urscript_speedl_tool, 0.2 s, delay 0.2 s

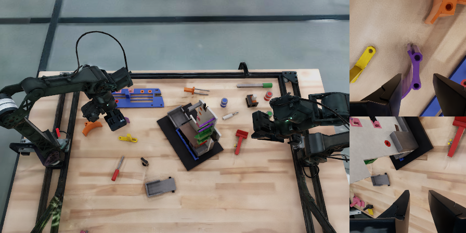R 246 822 321, -58 82 2, 82 58 -3, 19. L -245 963 465, -1 100 -1, -51 0 86, 31. Camera 1041, -1 90 43, 100 1 0

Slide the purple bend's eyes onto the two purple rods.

speedl(in_tool([0.000, 0.000, 0.000, 0.00, 0.00, 0.00]), a=5) # right
rq_move(193) # right
speedl(in_tool([-0.002, 0.000, 0.030, 0.00, 0.00, 0.00]), a=5) # left
rq_move(155) # left
